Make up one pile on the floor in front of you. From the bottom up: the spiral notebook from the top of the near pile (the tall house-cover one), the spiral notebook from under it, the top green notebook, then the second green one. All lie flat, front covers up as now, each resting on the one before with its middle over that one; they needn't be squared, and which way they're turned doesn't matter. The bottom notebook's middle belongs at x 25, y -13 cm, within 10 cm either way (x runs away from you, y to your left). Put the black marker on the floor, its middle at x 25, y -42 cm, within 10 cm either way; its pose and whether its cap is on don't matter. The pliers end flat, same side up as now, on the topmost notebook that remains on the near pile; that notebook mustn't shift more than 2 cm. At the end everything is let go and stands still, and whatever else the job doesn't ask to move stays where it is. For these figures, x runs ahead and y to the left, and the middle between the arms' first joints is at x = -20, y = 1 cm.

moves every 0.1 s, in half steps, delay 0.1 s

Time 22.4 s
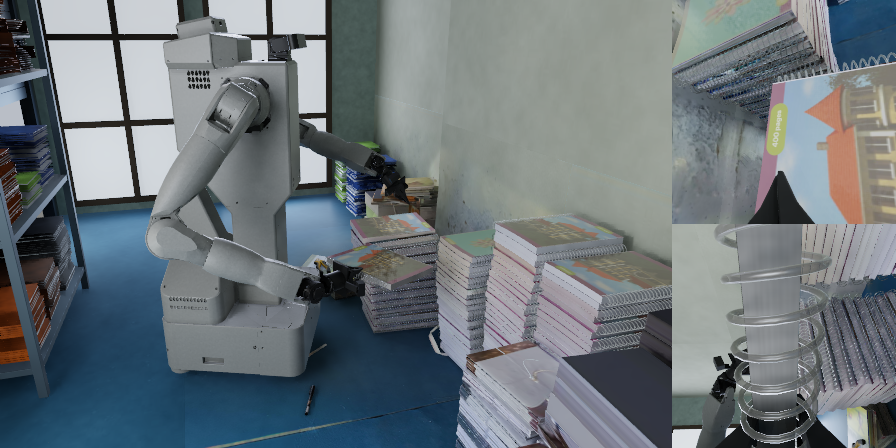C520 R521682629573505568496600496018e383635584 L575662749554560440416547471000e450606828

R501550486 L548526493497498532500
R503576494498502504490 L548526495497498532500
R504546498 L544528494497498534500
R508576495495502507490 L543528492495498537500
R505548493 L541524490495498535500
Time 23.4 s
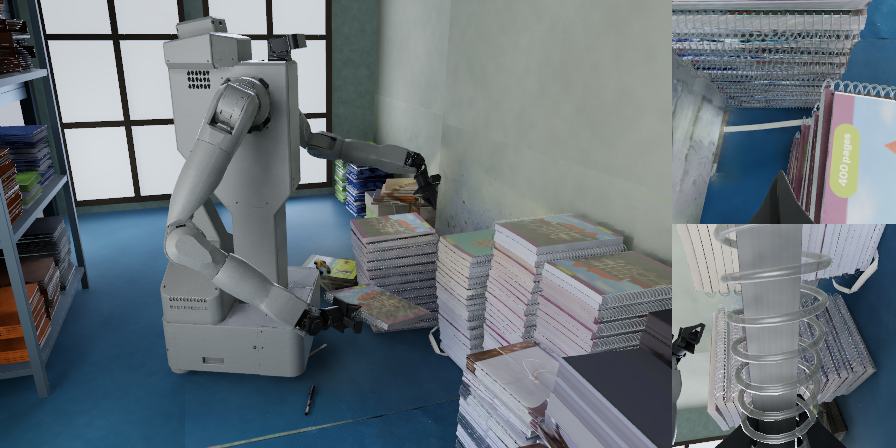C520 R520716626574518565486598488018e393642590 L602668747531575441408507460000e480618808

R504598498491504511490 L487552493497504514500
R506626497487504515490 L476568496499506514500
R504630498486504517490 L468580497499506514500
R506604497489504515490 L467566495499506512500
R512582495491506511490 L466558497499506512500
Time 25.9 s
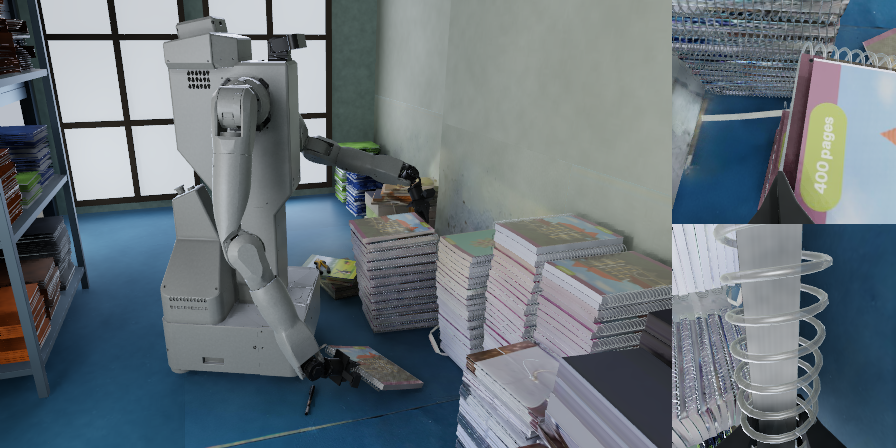C520 R520770625572540557469592475018e430653609 L593681745530575442409504459000e474622807

R498522498495500507505 L424522481499504510500
R492530499491500511523 L423524477499504510500
R486538497487500515517 L422528477499506510500
R486538497487498515531 L432528480497506512500
R484536498489498515522 L442530483497506514500
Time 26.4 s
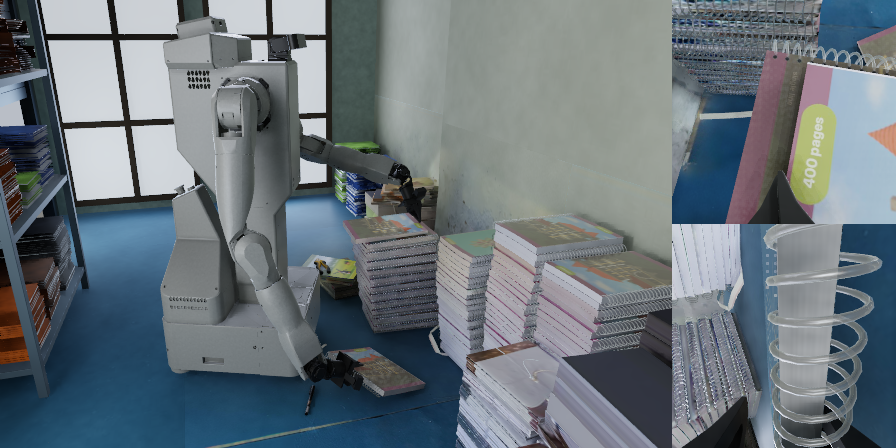C520 R521773624571544555466590473046e434653610 L585679744533575442409507458000e467621811

R481538494488498517531 L456518486499506514500
R477538492488498517521 L463508487499506514500
R468536485489498515518 L460476486499506512500
R460532480491500513508 L462444485499504508500
R447530473493498511500 L448440485505502493514
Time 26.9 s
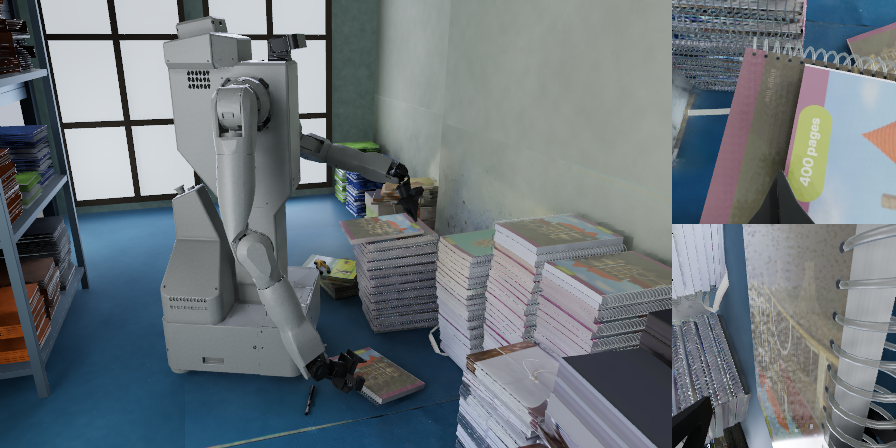C520 R522776625569549554462587470087e435653611 L579677741527576441408501460000e464620814

R454528480493498511500 L470462503511496485509
R443530473493498511500 L448478501513498485507
R450530479493498511500 L456490500511498487500
R447528473493498511500 L443492491513500485508
R454528480493498511500 L443490497516496478509e442488522
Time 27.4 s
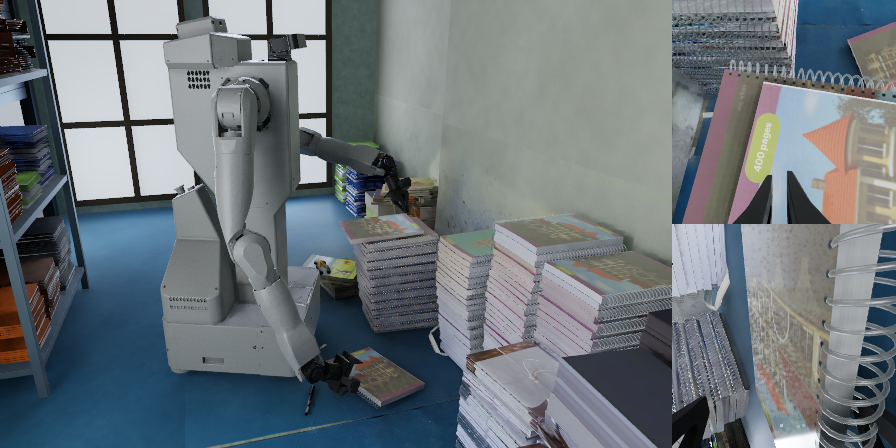C520 R518776622569548554463588470090e433653610 L570668740538576448411516458010e455614821

R449526475493498511500 L411488496525494465506e409478531
R447526473495498511500 L382492489534492453512
R447524473495498509500 L354490484543488442511e371462534
R454526478493498511500 L332486484550486429514e356464526
R465526487493498511500 L315478481555484418509e341472513
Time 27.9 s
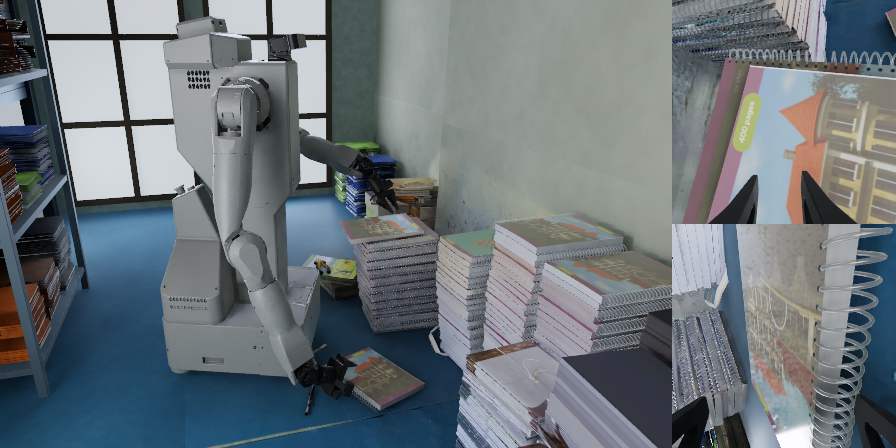C520 R513776618570547554464589471090e431653608 L558667740558573464420543459027e441611825

R469528491493498513500 L297474479560484408512e325484497
R469530493491498513500 L279472475565482397508e307498476
R467532491491498513500 L264472470564482395512e293510455
R467532493491498513500 L257466463564482391508e281520432
R471524495495498509500 L261462460560484396508e281522418
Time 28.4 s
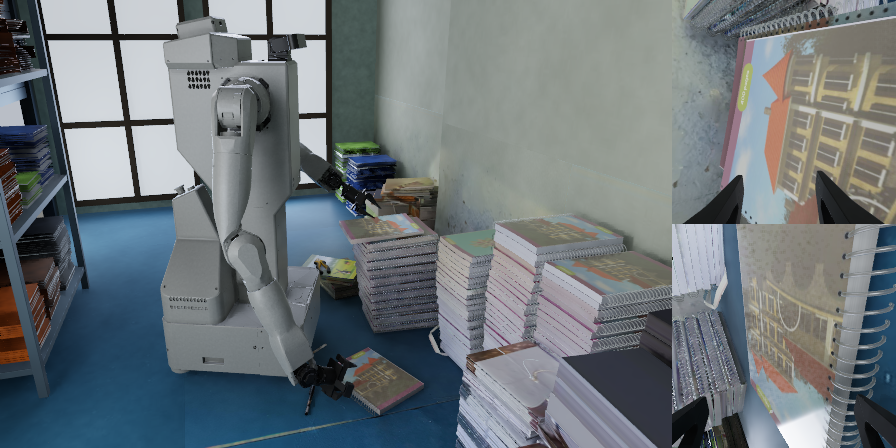C520 R513776617569548554463588470090e430653607 L539669741583554487445578470045e422611824

R482514498497498506500 L267464458557486404505e284520406
R492508499 L283474458548488417505e298516399
R496502502 L304488462542490432500e311510395
L336508467531492451500e337510395
L375528474521494466500e366510400
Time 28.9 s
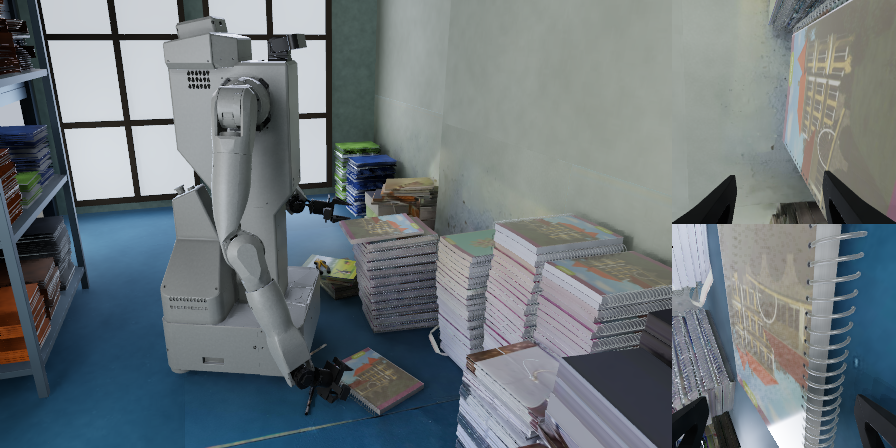C520 R510779616567551553460586468090e429653607 L512666738599512503488599492052e396615812

L422550483512496483500e405518409
L463566493505496493500e438524421
L494566501
L506558501
L510542501e488522457
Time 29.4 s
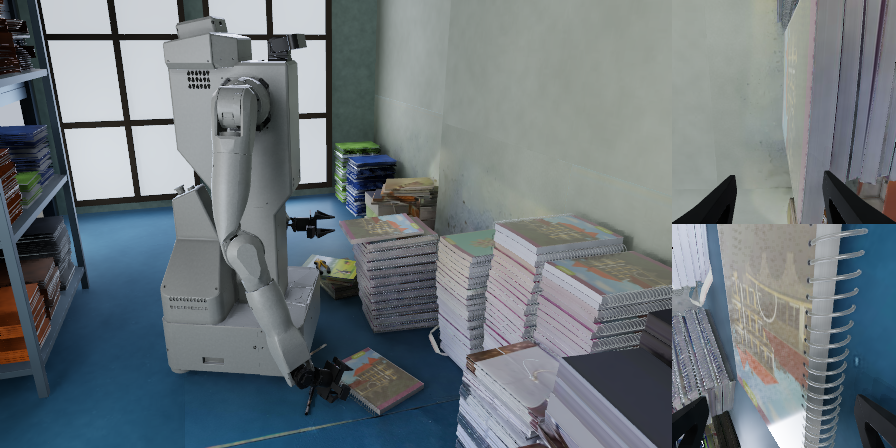C520 R509779616567551553460586468090e429653607 L498679735600501507499600500052e378619794

L510532501e482518456
L502516498
L495506492
hold
hold
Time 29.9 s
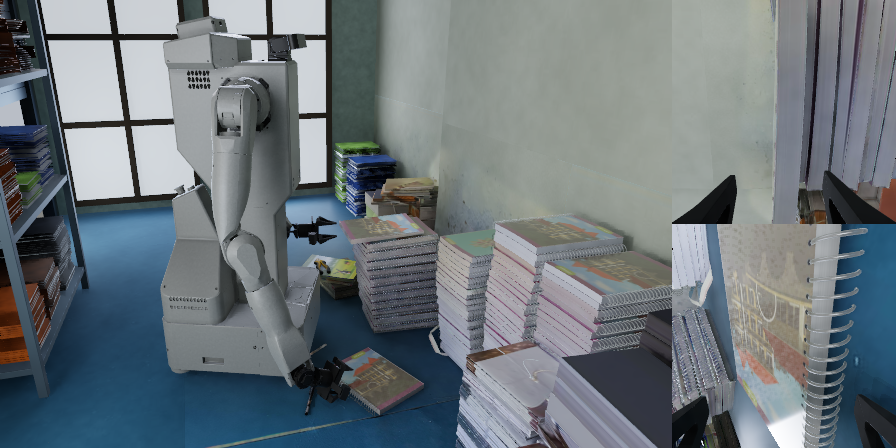C520 R509779616567551553460586468090e429653606 L500684735600500507500600499052e377623788

hold
R498490498 L508500503
R498480496 L518500504
R489460493 L533500505
R487466485 L528498503e500512484
R480452484 L533496505e500514480
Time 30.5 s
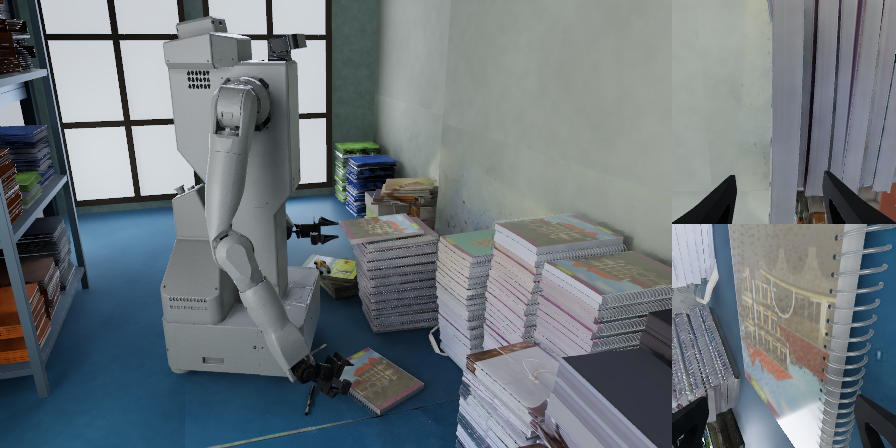C520 R510774617567551554460586468090e420652604 L503684735600500506500600500052e378624788

R484434496502500500500 L535500505
R495436507505500493500 L520504496
R489436509504498496500 L530500501
R496414522506496495500 L538500502
R507378550513494487500 L547500504e519520486
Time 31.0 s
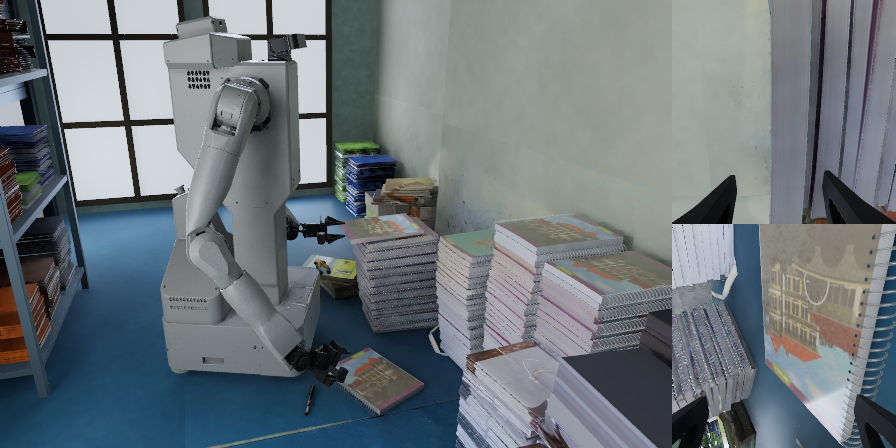C520 R508759617567550555461587469090e403648597 L509685736600501506499600500052e380627786

R503382552513492487493e430478499 L543496506e515518485
R503384552513492489493e436480504 L530498503
R503386556513494489494 L514500497498500500460
R506382562513494489500 L506500497500500500460
R506382560513494489500 L502500498500500500462
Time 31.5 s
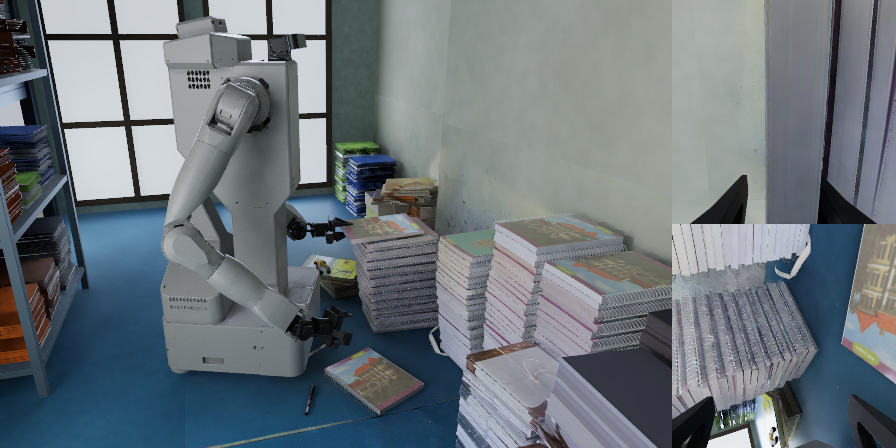C520 R510729630568536564473593476081e388642595 L516685738600500507500600500029e383630785

R507382554513494489500 L504498496498500498480
R511382553513492489494 L502498496498500500481
R511380555513492487494 L502496496498500500481
R511380553513494487494
R511382551513494489500
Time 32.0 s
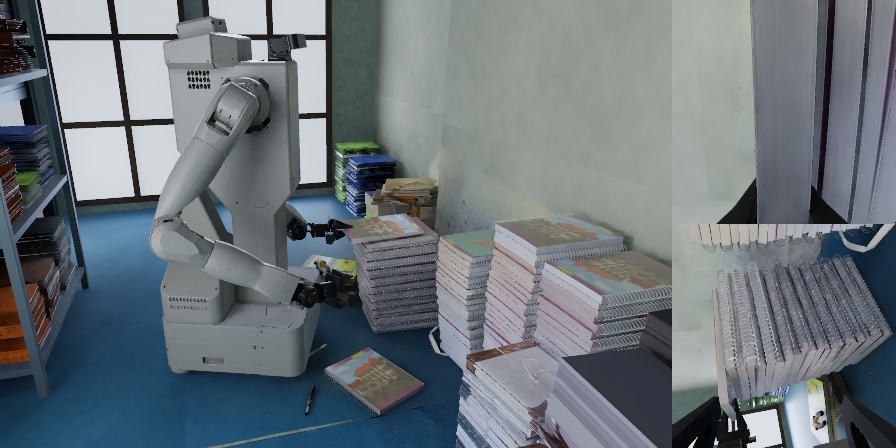C520 R513699645566522572484598485074e380639595 L516685738600500507500600501020e383630785

R509382553513494489500
R511380553513494487500 Le495502490
R511382551513494487495 Le495502488
R511386551513494489495
R510402543511494491500e511500487
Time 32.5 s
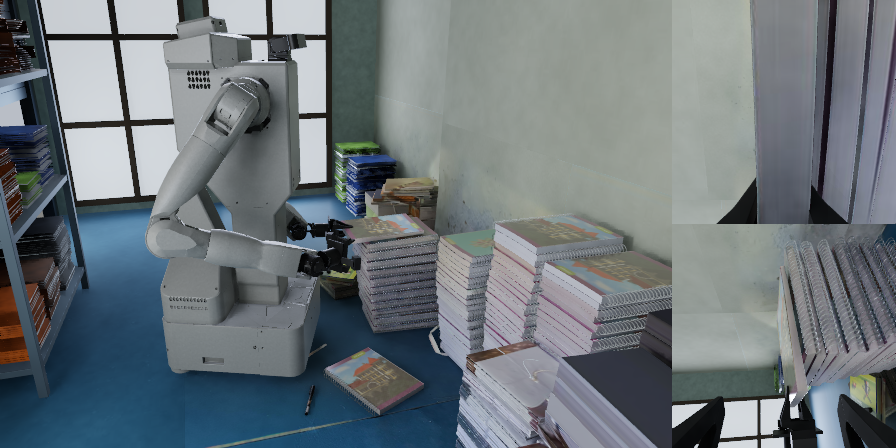C520 R515670658563508577495600494068e378638596 L516685738600500507500600500020e383630784

R510418537509496491500e514500479
R508448523505496493500
R511466505
R506486501
R502492500
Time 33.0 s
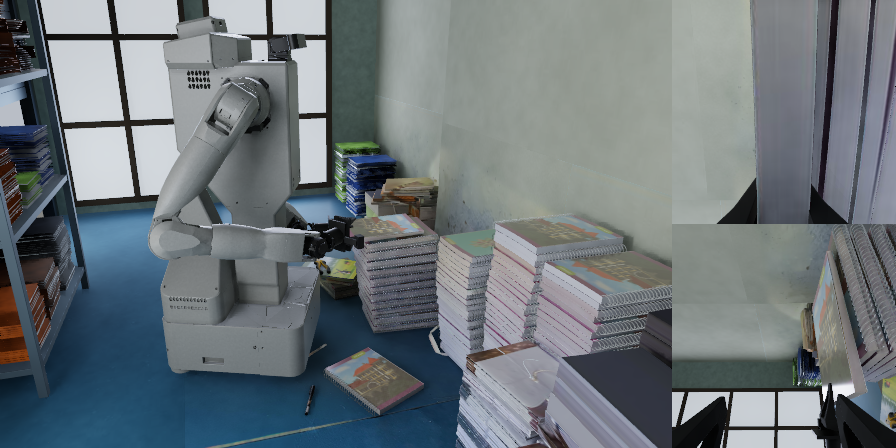C520 R516656666561501580499600500067e379638594 L516685738600500507500600500019e382630784

R502496500
R504496498
R504496498e505498491
R504498498
R502498498
hold
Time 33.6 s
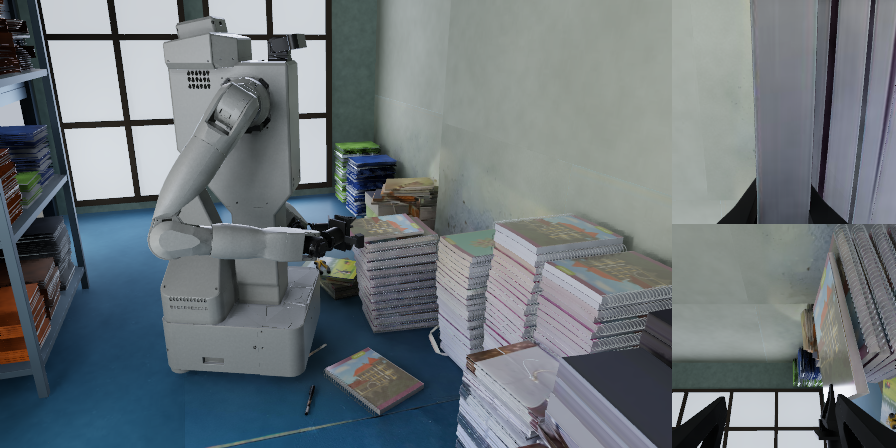C520 R516655665561501579500600500067e380638594 L516685738600500507500600500019e382630784

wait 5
L500490500500500496490
L500478500501500494490
L500452498501500488490
L500426500502500482490
L502412498504504478490
L504402498506506475490
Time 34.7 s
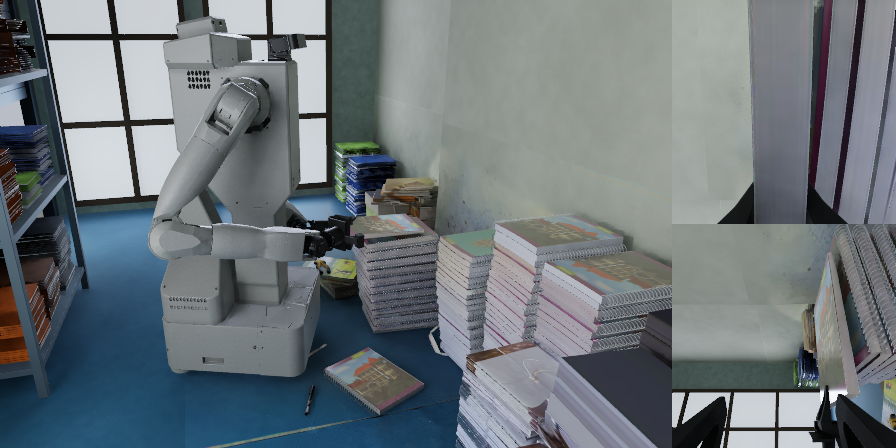C520 R516655665561500579500600500067e380638593 L516681737600500506500600498019e381628785

L513400489506520475490
L518398478506532473490e529472572
L519410470506544479490
L519418470506546483490
L519422468504550484490
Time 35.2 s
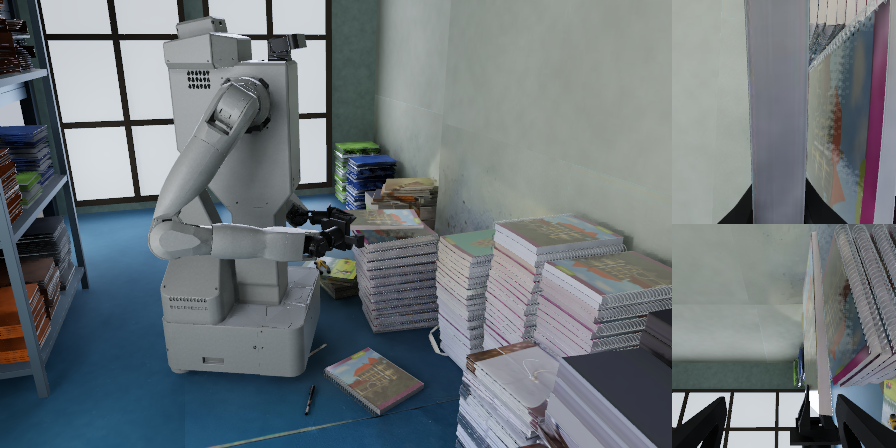C520 R516655665561500579500600500067e380638593 L516670731598498482501600497019e386622798

L523418466502552482490e590452604
L527414465500552484490e598452597
L529412463499554486490e603452589
L527414465496552484490e595458573
L523418468495546484490e586464556
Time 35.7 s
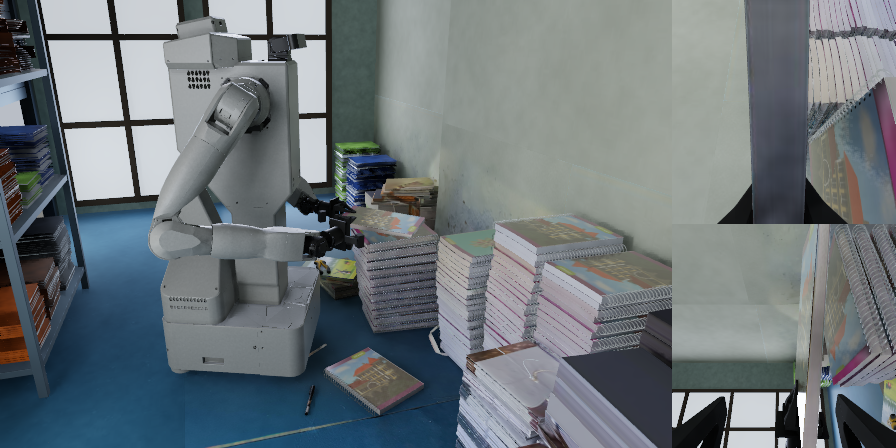C520 R516655665561500579500600500067e380638593 L518664722582502443497600498019e402612818

L522428480495528484490
L523440492493512485490
L518450496491502485490
L514454497491500487490
L514456501491498487490
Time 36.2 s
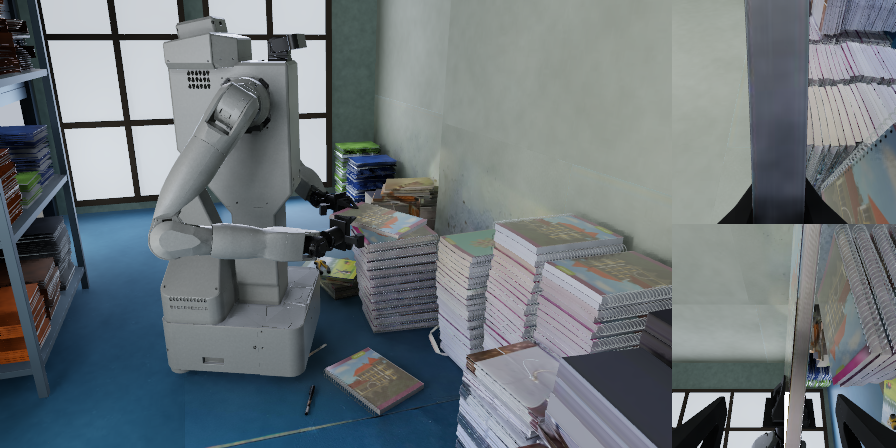C520 R516655665561500579500600500067e380638593 L520659718568502427497600500019e413608825

L514456503491498485490
L514454501491498485490
L514454503491496485490
L512462501493496489490
L508476501495498492490
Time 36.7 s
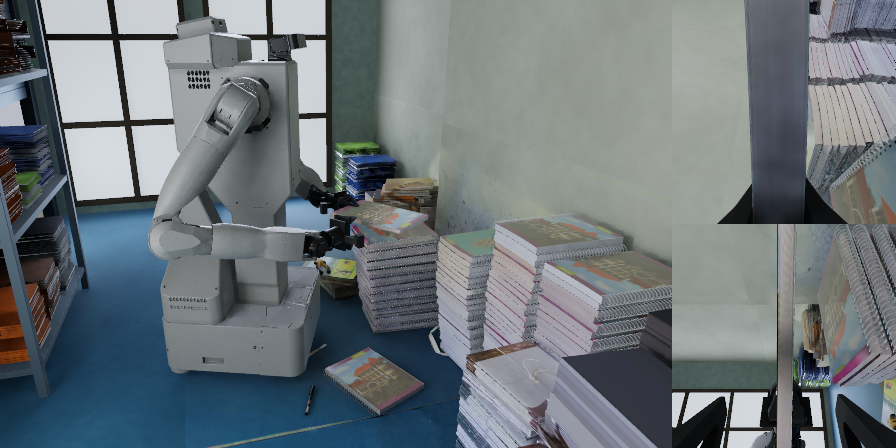C520 R516655665561500579500600500067e380638593 L521656718569498427501600497019e413608825

L502490500
L500496500
hold
hold
R507498507
R511496515
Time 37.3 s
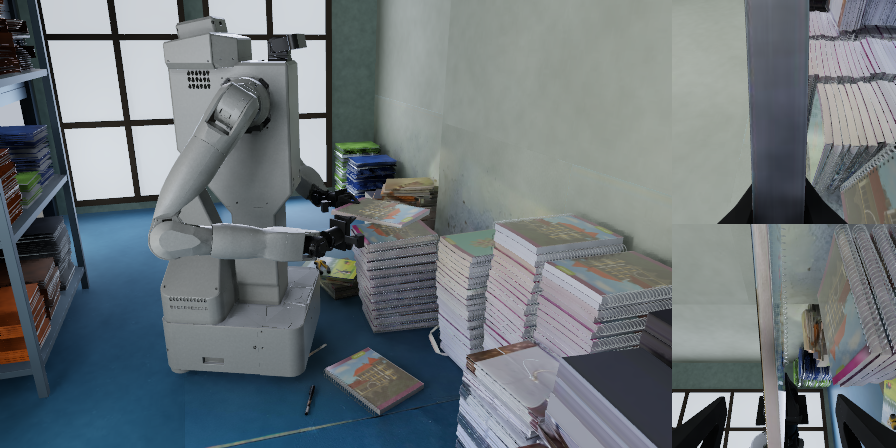C520 R516655665561500579500600500067e380638594 L521654718569495428503600496019e414608825

R527488532500500498500
R536486545498500496500e542526516
R541486550e546528522
R540492540
R540498536
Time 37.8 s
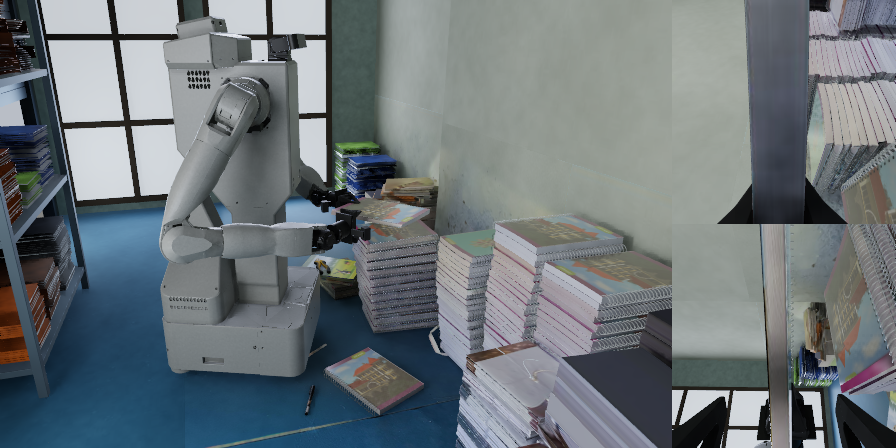C520 R522652675560500580501600499067e387642597 L521653718569495428503600496019e414608825

R536500541
R527500536
R522500522
R513500511500500500460
R506502503500500500460
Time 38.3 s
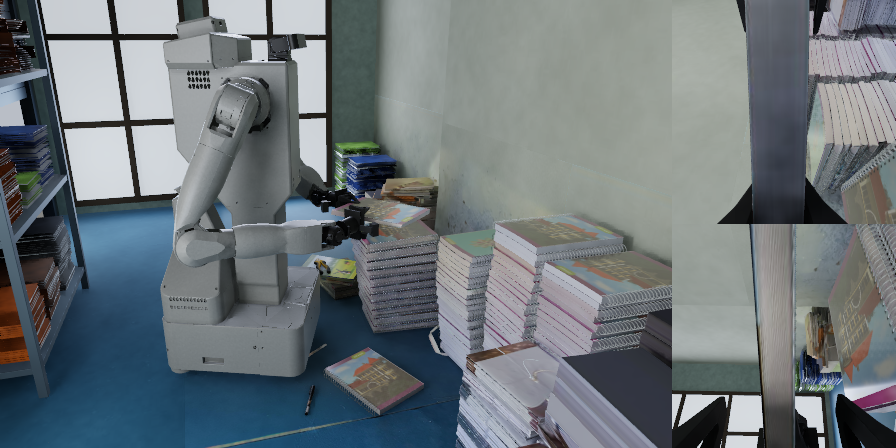C520 R529652682560499580501600500060e393647603 L521653718569495428503600496019e414608825

R502504500498500500460
R500504500498500500468
R498502500500500500483
R500502500500500500484
R500502500500500500484
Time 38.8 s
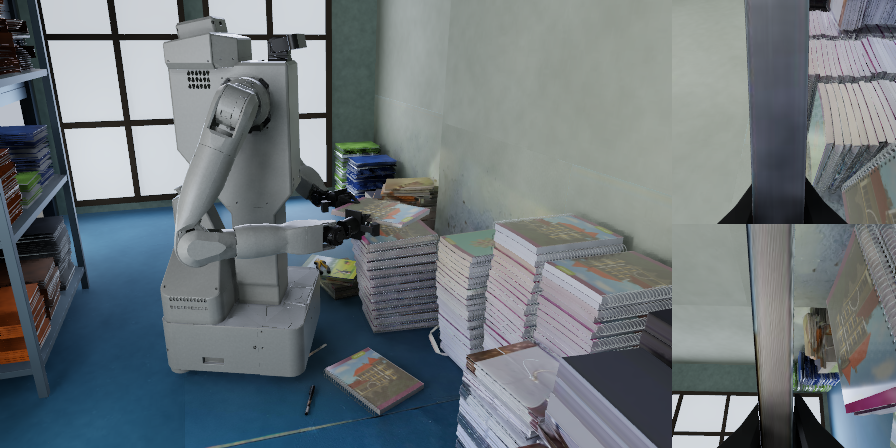C520 R530652683560500580501600499017e394647603 L521653718569495428503600496019e414608825

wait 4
L500502500500500500540
L500506500500500500540
L500516500502500504540
R498492502 L502524502505500506528
R498484502 L500528504505500506513
R498482502 L497532506505500506505
